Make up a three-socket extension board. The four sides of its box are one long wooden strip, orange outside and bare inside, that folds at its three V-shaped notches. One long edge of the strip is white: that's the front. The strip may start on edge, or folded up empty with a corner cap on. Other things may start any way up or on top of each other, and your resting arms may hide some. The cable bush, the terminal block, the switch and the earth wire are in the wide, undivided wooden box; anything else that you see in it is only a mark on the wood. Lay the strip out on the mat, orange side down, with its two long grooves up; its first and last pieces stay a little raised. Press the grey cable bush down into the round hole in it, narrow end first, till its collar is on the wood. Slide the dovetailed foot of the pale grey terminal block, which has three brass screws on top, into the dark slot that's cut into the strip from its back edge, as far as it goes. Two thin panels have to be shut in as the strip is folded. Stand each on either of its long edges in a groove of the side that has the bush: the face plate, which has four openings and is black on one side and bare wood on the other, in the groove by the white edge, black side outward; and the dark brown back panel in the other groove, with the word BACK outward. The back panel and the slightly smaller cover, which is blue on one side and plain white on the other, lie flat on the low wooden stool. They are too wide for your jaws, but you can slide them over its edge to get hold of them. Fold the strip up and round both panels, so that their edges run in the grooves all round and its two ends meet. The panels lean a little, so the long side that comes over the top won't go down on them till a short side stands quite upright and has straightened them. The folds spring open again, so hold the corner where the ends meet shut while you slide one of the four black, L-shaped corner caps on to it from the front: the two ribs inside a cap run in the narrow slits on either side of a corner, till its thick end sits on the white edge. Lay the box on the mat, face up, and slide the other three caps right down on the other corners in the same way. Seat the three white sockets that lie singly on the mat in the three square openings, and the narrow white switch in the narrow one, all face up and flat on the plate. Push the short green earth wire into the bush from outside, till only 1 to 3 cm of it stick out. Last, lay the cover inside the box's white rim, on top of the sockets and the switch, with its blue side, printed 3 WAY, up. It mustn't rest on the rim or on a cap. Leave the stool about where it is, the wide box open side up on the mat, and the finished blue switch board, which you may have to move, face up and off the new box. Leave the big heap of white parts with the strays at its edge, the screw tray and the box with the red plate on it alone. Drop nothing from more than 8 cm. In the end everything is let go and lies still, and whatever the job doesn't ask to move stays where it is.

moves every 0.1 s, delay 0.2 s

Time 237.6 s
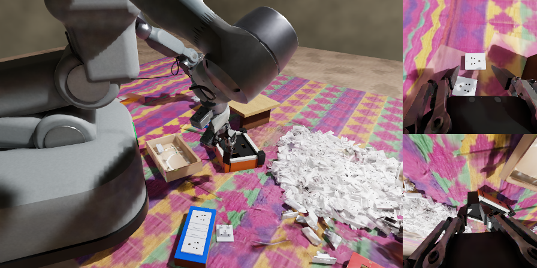C531 R524635444523593530421500562028e516525342 L506655630529581551586501449073e420542554

R503497507500482500490
R504498507500482500490
R504498508500482500490
R503499508499481500490e520479516
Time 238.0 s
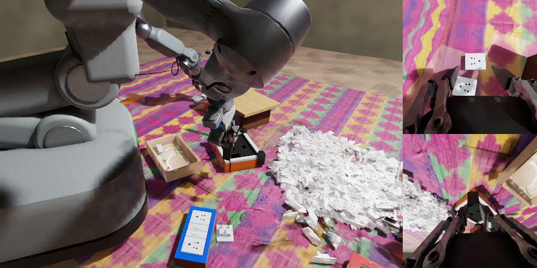C531 R524634448515592536407500538028e520519343 L506655630529581551586501449073e420542554

R503500509499481500490e522477520
R505500508500482499490
R504501507500482499490
R503502507499482500490
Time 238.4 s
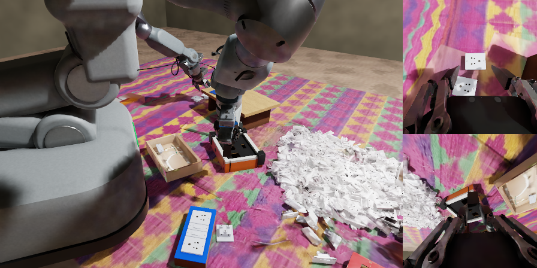C531 R524633451505592538401500514028e526513349 L506655630529581551586501449073e420542554

R504504507500482500490e516482524
R505507504500482499490e515483525
R505509499499488499490
R504508499499495500490
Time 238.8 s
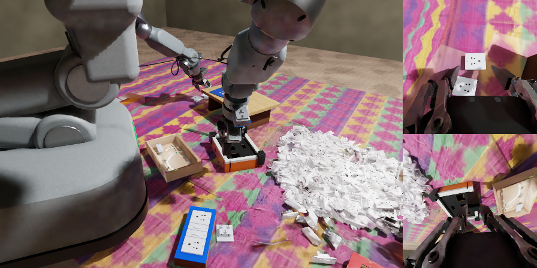C531 R523635455495592539401500486028e532508356 L506655630529581551586501449073e420542554

R502507499
R501507500500498500490
R499508500500497500490
R498507499
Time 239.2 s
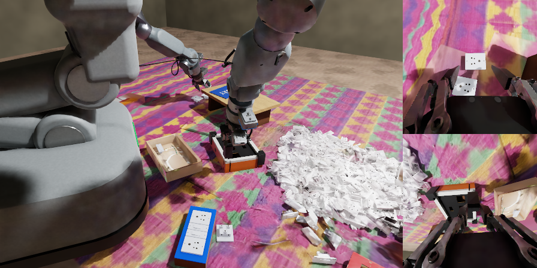C531 R525638455492592538403501477028e534507361 L506655630529581551586501449073e420542554

R499503499
hold
hold
hold
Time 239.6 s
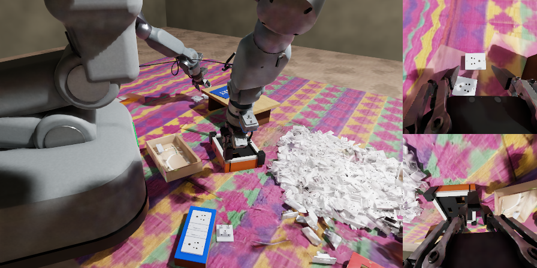C531 R524640455491592537403501476028e534508362 L506655630529581551586501449073e420542554

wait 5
R500506499
R500511498
R501509500
R503504504
R503502505
R501502503
